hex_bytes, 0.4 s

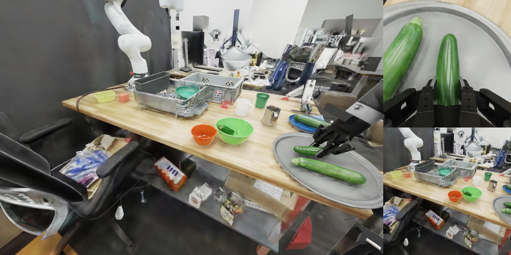R 481 358 408, -39 92 2, 6 0 100, 29. Camera 386, 1 54 84, 100 -2 0

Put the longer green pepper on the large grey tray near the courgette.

800800800800800800347
